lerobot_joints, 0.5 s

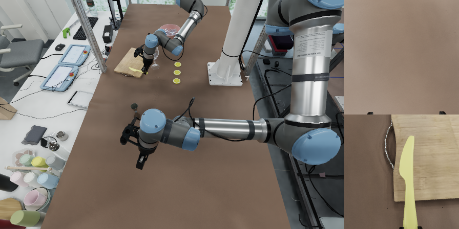R joints 32 -17 42 -75 95 86, 622 67 66, 26 -10 -96, -34 -94 0, 21. L joints -92 -85 -96 -106 -134 4, 505 823 262, 21 1 -98, -25 -97 -6, 88. Camera 373 1104 1015, 2 -56 -83, -100 -4 0
{"right_j1.pos": 32.5, "right_j2.pos": -16.6, "right_j3.pos": 42.0, "right_j4.pos": -74.8, "right_j5.pos": 95.4, "right_j6.pos": 85.5, "right_grip.pos": 24, "left_j1.pos": -91.8, "left_j2.pos": -85.1, "left_j3.pos": -95.6, "left_j4.pos": -105.9, "left_j5.pos": -134.4, "left_j6.pos": 4.2, "left_grip.pos": 100}

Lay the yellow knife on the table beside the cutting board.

{"right_j1.pos": 21.1, "right_j2.pos": -17.0, "right_j3.pos": 48.5, "right_j4.pos": -75.6, "right_j5.pos": 88.3, "right_j6.pos": 76.3, "right_grip.pos": 0, "left_j1.pos": -91.8, "left_j2.pos": -85.1, "left_j3.pos": -95.6, "left_j4.pos": -105.9, "left_j5.pos": -134.4, "left_j6.pos": 4.2, "left_grip.pos": 100}
